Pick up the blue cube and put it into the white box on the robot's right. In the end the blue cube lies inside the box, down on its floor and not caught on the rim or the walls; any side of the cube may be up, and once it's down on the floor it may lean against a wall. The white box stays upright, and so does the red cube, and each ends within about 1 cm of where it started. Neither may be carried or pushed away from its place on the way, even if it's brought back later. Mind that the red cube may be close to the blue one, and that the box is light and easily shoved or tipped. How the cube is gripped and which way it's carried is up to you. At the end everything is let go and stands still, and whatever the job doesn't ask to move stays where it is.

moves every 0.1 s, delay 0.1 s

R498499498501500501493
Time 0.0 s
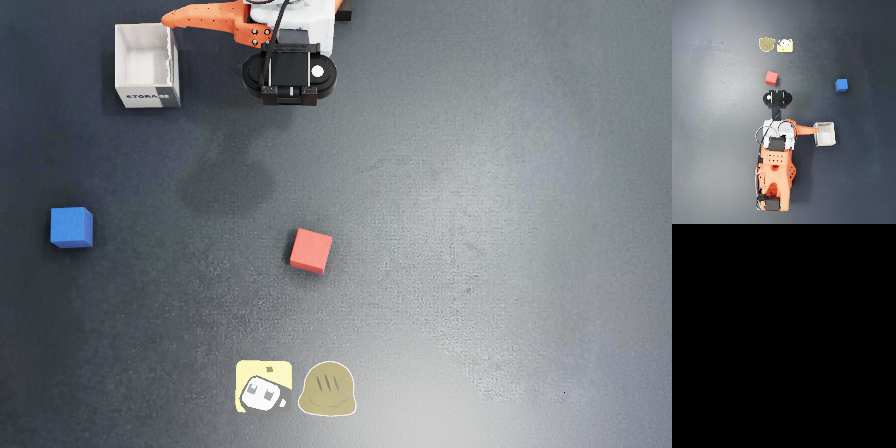C578 R491665316496588453600501493116

R494497497501501502493
R491496496502500503488
R488493493502500504491
R487493492502500504487
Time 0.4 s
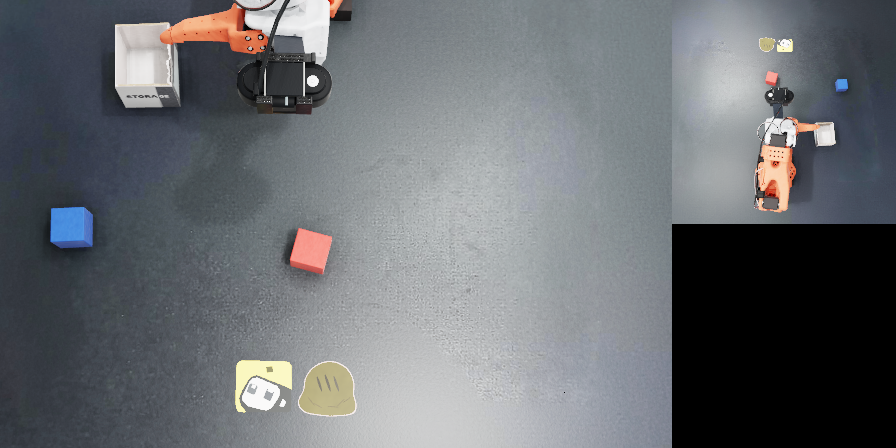C578 R489665315494590457600503494105

R486493491502500504491
R485494491503500504488
R485493490503500504492
R484494490503500503488
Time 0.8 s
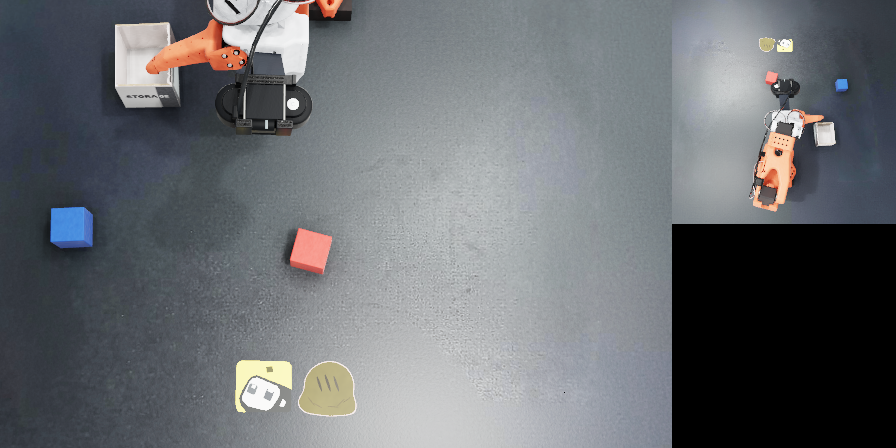C578 R483663311490592462599509495091

R483494489503500503491
R482496489504499503488
R481496489504499503491
R481496489504499502488
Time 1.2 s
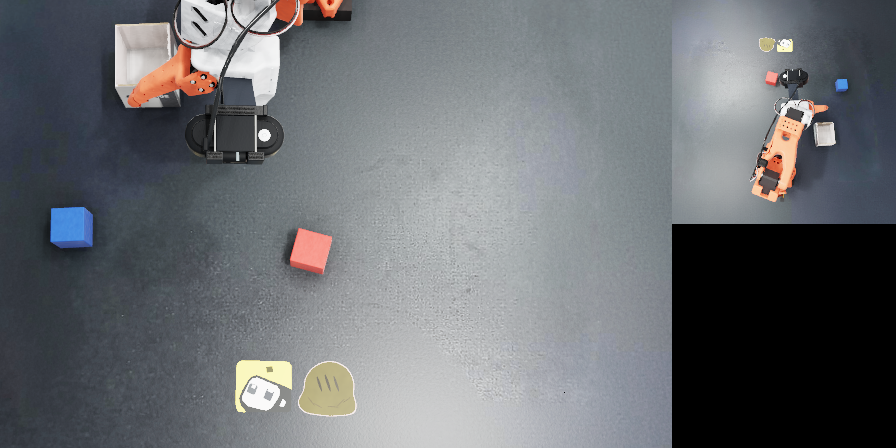C578 R477662307487594467599512497077

R481497488503498502491
R480497488503499502488
R480497488504499501491
R480498488504498501488
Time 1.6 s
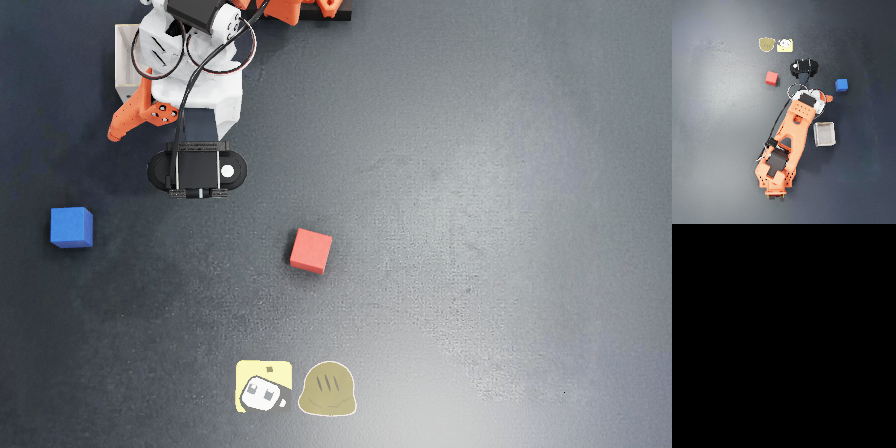C578 R470661301486595472599515500063

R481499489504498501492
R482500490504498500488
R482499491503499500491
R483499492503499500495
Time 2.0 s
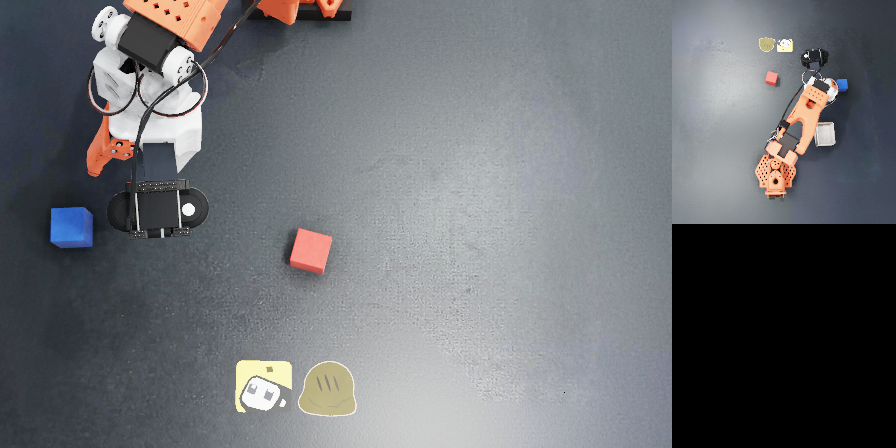C578 R463661296487596477599515504049

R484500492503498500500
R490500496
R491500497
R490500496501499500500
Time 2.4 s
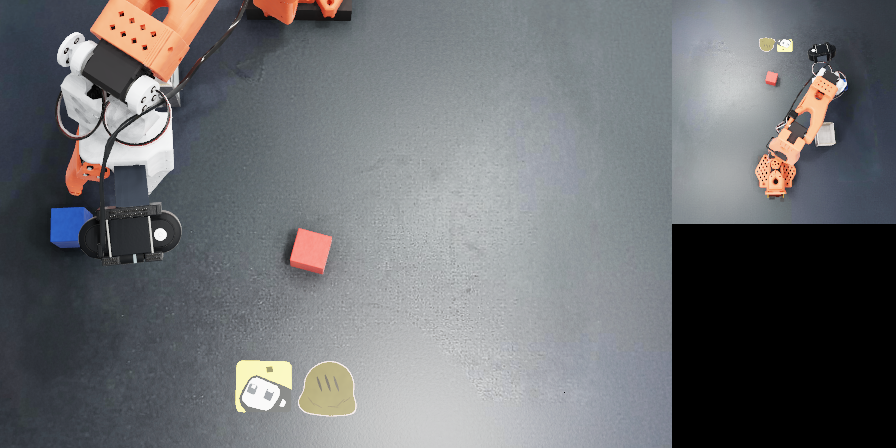C578 R458662293487597480599514507046

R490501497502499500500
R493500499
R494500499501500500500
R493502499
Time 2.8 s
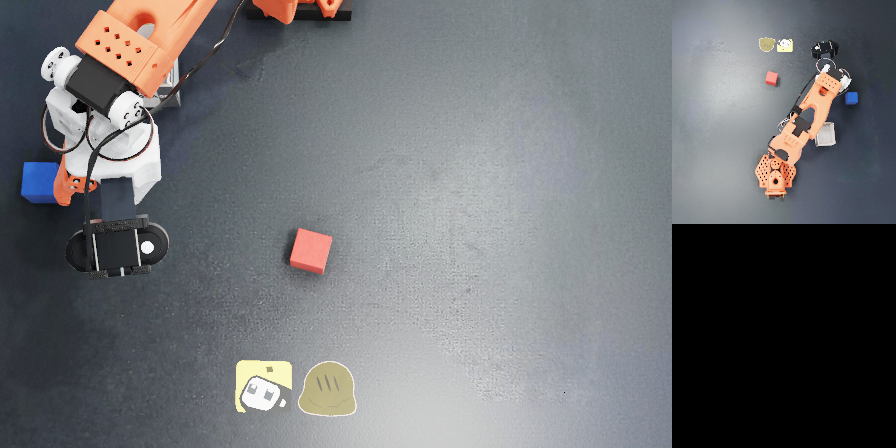C578 R456663291488597481599514508046

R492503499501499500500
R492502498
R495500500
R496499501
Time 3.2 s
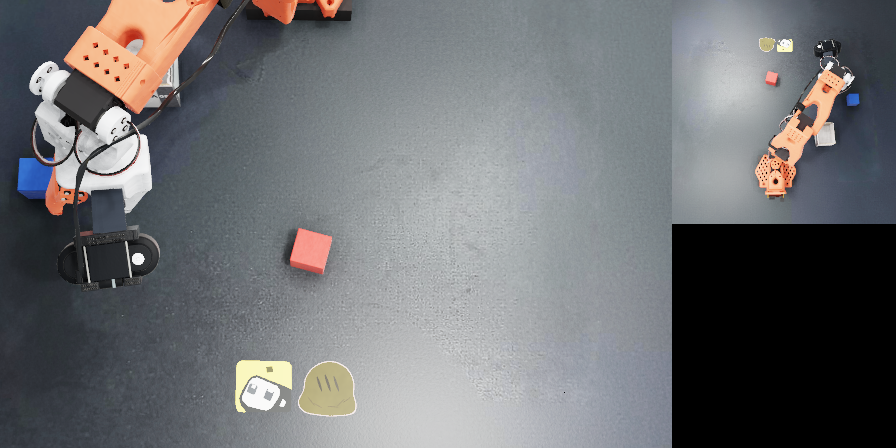C578 R454664290489598482599513509046

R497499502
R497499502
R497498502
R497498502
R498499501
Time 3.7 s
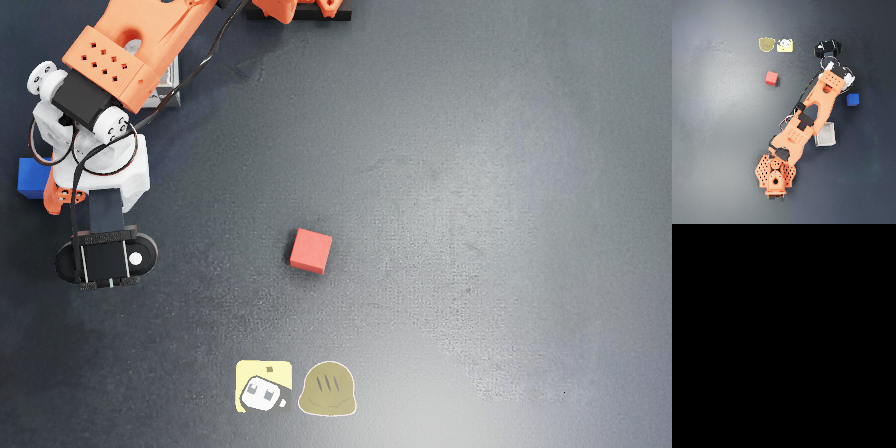C578 R454664290488598483599513509046

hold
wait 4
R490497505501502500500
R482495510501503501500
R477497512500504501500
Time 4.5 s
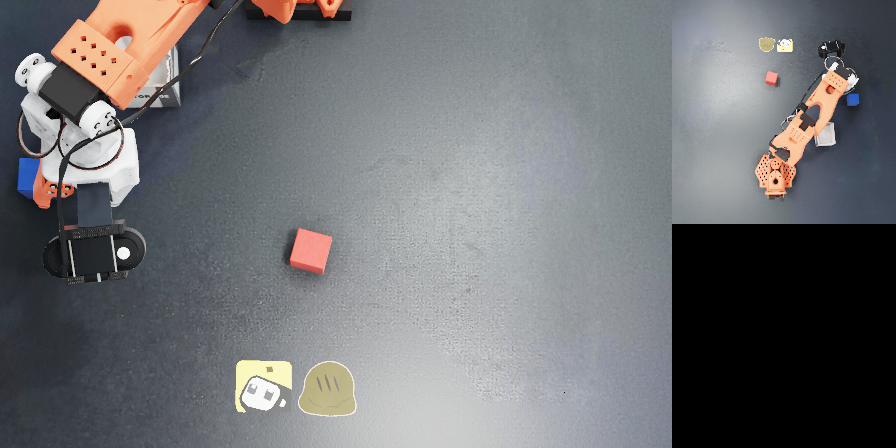C578 R451663292488598483599514508046

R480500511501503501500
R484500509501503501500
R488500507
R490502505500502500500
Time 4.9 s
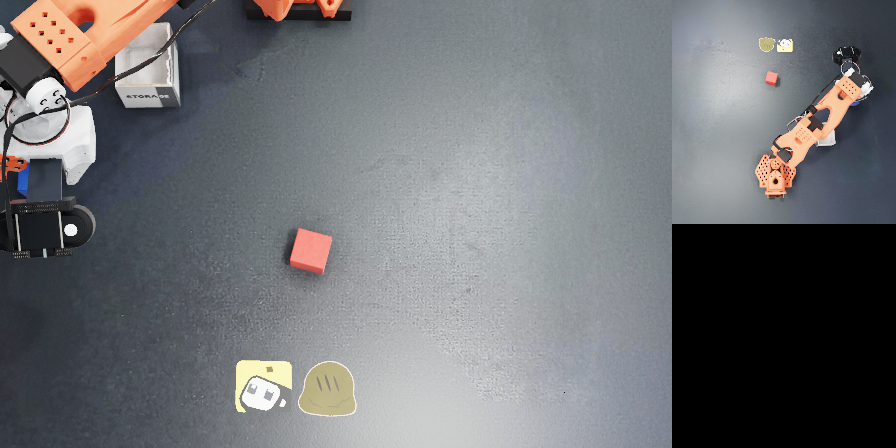C578 R443662296485598484599515504046

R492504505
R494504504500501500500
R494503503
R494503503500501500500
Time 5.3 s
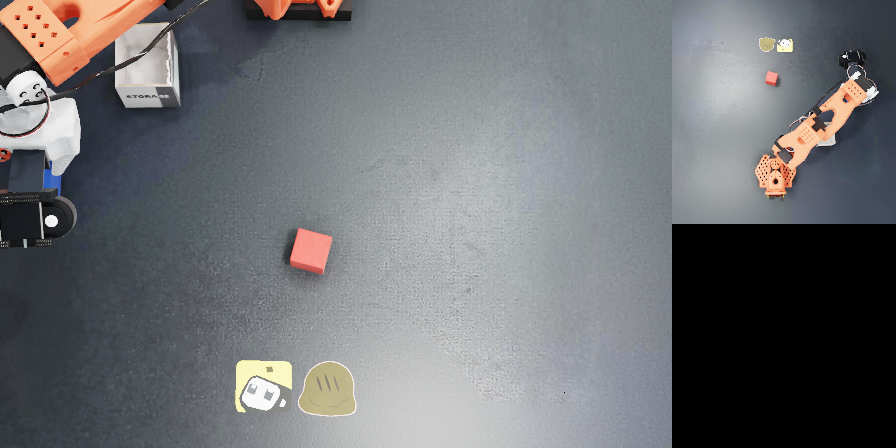C578 R440664298485598486599515501046

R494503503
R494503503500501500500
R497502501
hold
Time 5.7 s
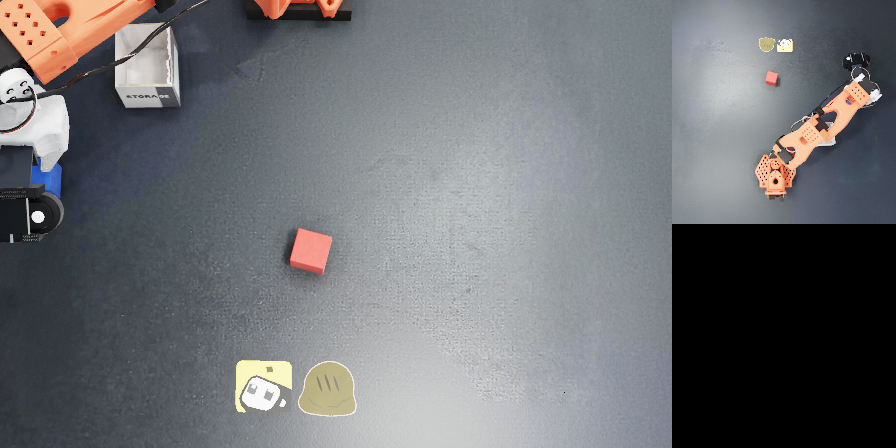C578 R437664299484598486599516500046

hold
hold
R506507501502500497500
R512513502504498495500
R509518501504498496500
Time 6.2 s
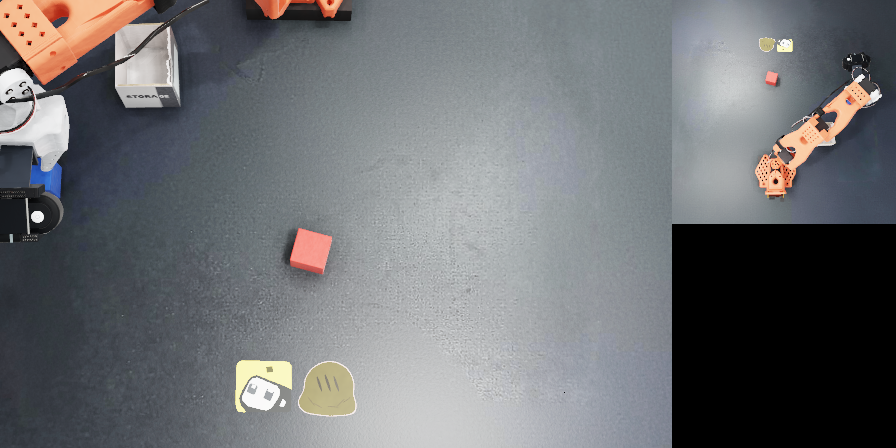C578 R438666300487598488599513500046

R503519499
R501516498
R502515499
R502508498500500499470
